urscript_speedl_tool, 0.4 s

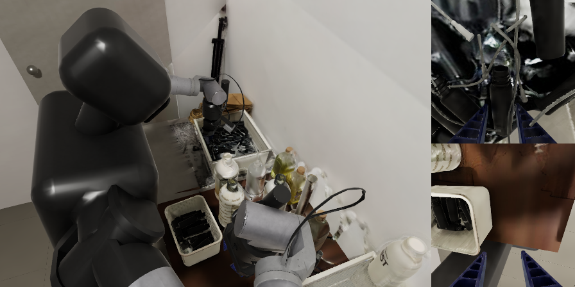R 36 708 301, -17 95 26, 38 30 -87, 39. L -28 890 939, -2 100 -4, -42 -5 -91, 33. Camera 906, 0 70 72, 100 0 0

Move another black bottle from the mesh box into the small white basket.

speedl(in_tool([0.000, 0.000, 0.000, 0.00, 0.00, 0.00]), a=5) # right
rq_move(157) # right
speedl(in_tool([0.001, -0.001, -0.001, 0.00, 0.01, 0.00]), a=5) # left
rq_move(230) # left
